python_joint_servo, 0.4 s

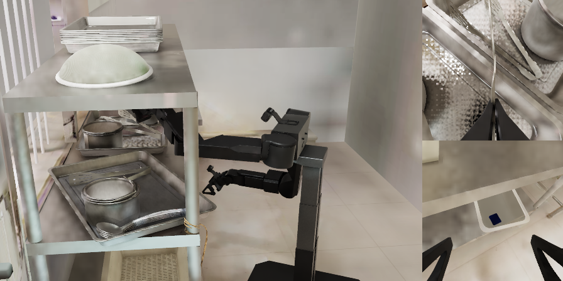R joints -5 10 0 -85 -1 1 34, 601 -280 -389, 83 -9 -55, 0 -99 15, 100. L joints 95 -20 -70 58 83 17 -67, 795 96 85, 60 -34 -72, -38 -92 12, 3. Torso joints 120. Base. Camera -247 1908 740, 33 -88 -34, -94 -35 0
right.servo_j([-0.086, 0.169, -0.001, -1.481, -0.014, 0.013, 0.588])
right.gripper.move(0.100)
left.servo_j([1.662, -0.345, -1.214, 1.020, 1.449, 0.293, -1.172])
left.gripper.move(0.003)
torso.move(0.120)
base.move(0.000, 0.000, 0.000)

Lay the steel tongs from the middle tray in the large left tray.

right.gripper.move(0.099)
left.servo_j([1.781, -0.321, -1.268, 1.083, 1.371, 0.352, -1.217])
left.gripper.move(0.000)
